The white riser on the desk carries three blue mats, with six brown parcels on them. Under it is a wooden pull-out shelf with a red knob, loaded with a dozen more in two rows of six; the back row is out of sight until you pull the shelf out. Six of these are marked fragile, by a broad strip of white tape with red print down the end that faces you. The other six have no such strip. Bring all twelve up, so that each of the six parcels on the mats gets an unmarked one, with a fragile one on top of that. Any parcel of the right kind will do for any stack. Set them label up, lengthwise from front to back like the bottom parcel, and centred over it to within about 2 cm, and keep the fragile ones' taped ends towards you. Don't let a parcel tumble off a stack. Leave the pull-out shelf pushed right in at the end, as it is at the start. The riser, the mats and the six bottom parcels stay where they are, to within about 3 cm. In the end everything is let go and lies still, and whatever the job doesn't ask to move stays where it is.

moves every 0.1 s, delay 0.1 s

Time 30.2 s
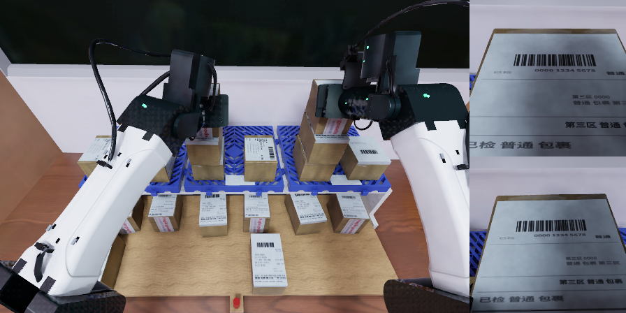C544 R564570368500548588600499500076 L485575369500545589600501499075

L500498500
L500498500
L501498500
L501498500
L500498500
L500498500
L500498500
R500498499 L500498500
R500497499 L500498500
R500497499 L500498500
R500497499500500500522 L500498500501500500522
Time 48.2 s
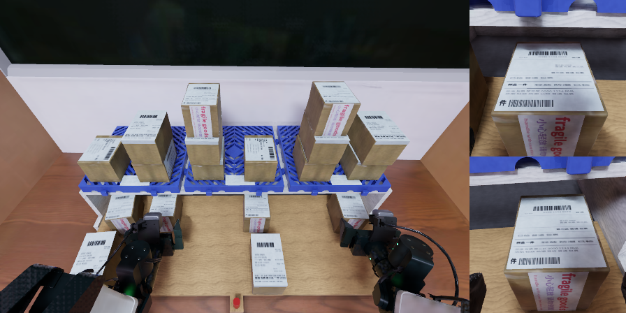C544 R596650333504534594600501495096 L450652335495525597600501505096

R505515531 L496518533
R505516531 L494519534
R505514529 L494517532
R505513526 L495515529
R504507519 L496507520
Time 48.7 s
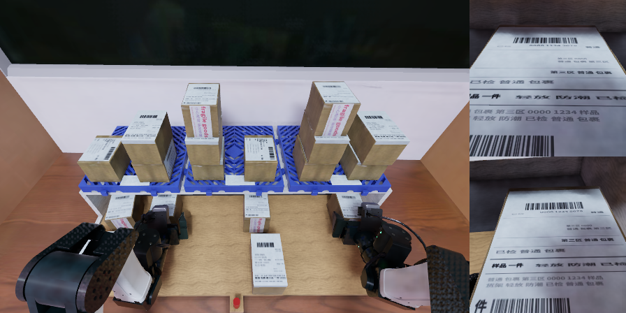C544 R596659345504534594600501495096 L449662347494525597600501506096

R504501512 L496501513
R504497508 L496497509
R504496508 L496497508
R504496508 L496498508
R504496508 L496498508
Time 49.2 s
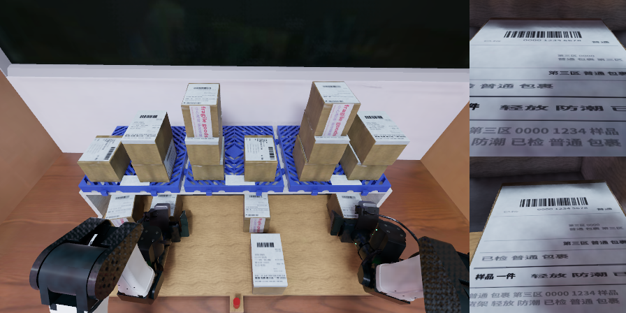C544 R597660346505534594600501495096 L449662349495525597600500505096

R503498505 L497499505
R501500502 L499499503
hold
hold
hold
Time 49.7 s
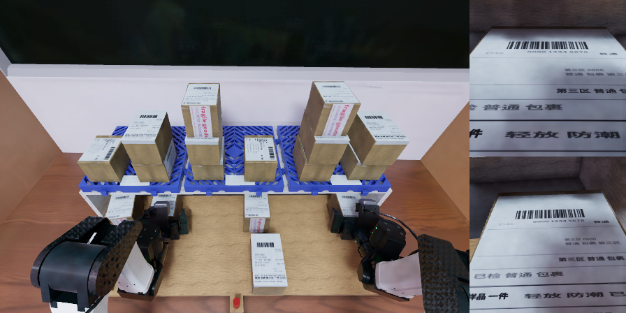C544 R597659348505533594600500494096 L449662351495523597600501505096

hold
hold
R500500500501499500460 L499500500500500500460
R500500500500499500460 L499500500500500499460
R500501500500499500460 L501500500500501499460
R500501500500499500460 L501500500500500499460
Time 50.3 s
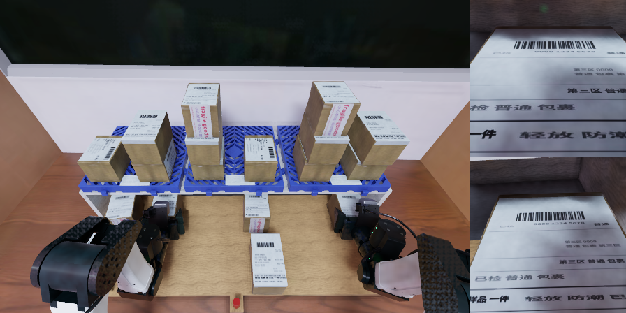C544 R597659348505532595600500494075 L448662351495523597600501505075

R500493496500499500460 L501492494500501499460
R499485492499499500460 L501484489499501499460
R499477477499497500490 L501478472499502499490
R499472463500496499490 L502473456500503499490
R500467456502495498490 L501468454502503499490
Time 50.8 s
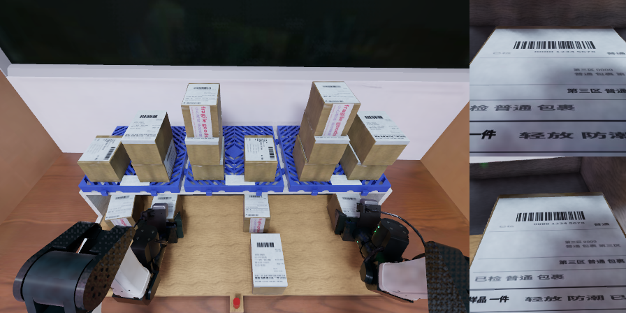C544 R597658342504538592600503495075 L448661343497529596600501503075

R500462458504494497490 L501463458504502499490
R499452462506493496490 L501456462506502500490
R498447463507493496490 L500452463506502500490
R497433465508493495490 L500445468507502500490
R497423467509493495490 L500437473508501500490
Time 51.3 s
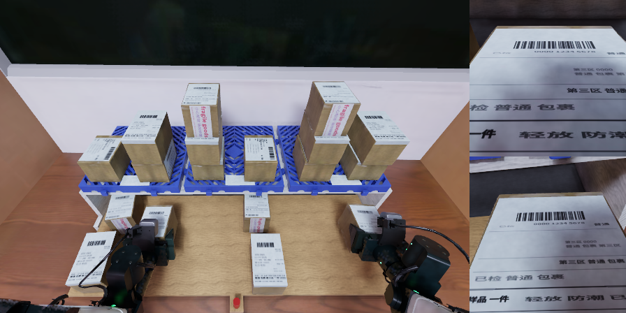C544 R598648326502542591600505496075 L448652327500534594600501500075

R497410477511494494490 L500427478510501500490
R501395488514494492490 L499418483511501500490
R501390495514495492490 L499399494514501499490
R501393496513496493490 L500387499516501499490
R499397500511497493490 L500385502515501500490
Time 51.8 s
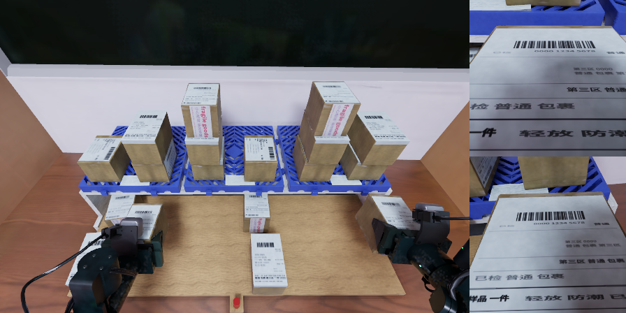C544 R599616317499541591600506498075 L448626317501535594600500499075

R499399502511497494490 L499390502513500500490
R499401509511498494490 L499394506511500501490
R499406513509498496490 L498397510510500501490
R498413521508499497490 L498402517509500501490
R498415528508500497490 L498404522509500501490
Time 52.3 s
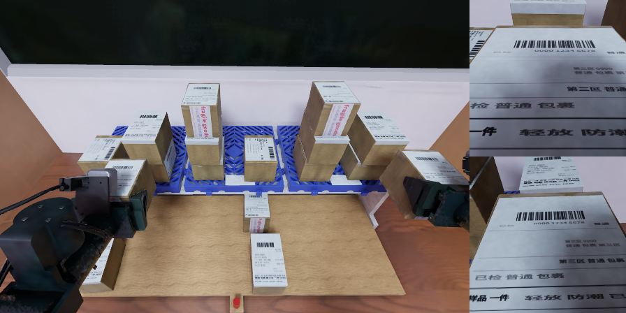C544 R601584321500535593600503499075 L447593321501530595600500499075

R498424540508501497490 L498411532509501501490
R500433548508502498490 L498417540508501501490
R500449555507502499490 L498432550507501501490
R501462559506502499490 L499445558506501501490
R502474556505503499490 L499462558505500500490
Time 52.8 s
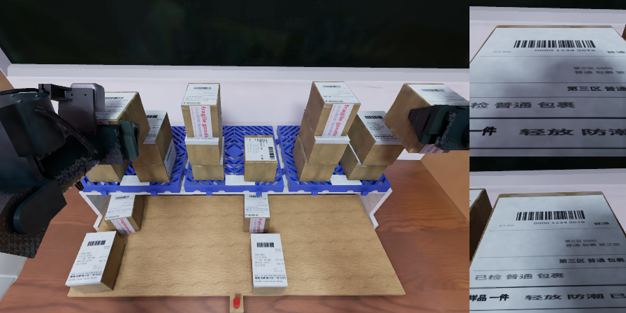C544 R600561343498530595600501502075 L446565342501528596600500499075

R501481551505503499490 L498473555505500500490
R501490540504502499490 L498485545505500501490
R500495533503502498490 L499490537506500501490
R499502519501501498490 L499497523507500501490
R498506510500501498490 L500500513507500501490
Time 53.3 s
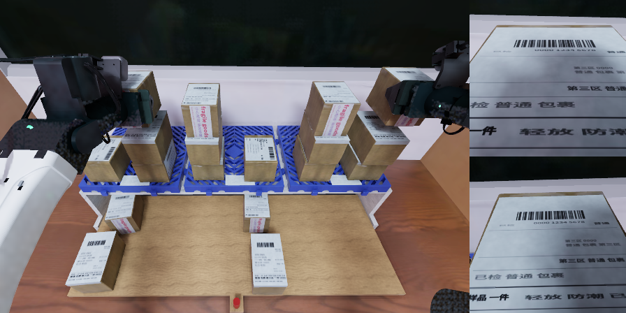C544 R602566367499534594600502501075 L446568368502530596600500499075

R498507501 L500505501506500501490
R497510497503501498490 L500515496503500500490
R496513493 L501516492
R494501487504500498490 L501506489505500500490
R494497486 L501500487503500500490
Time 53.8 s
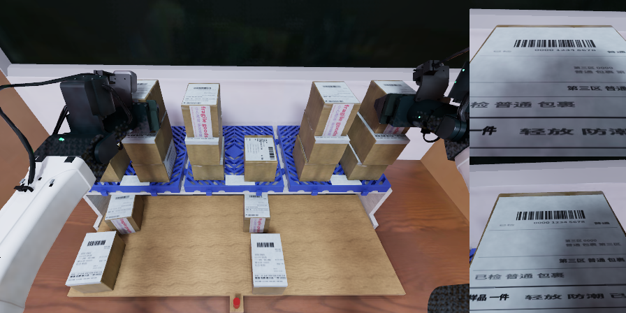C544 R603574371500534594600501500075 L446576371502526597600500498075

R494496488 L502498488
R495496489 L501497489
R495495490 L501497489
R495495490 L502497489
R495495490 L501497490
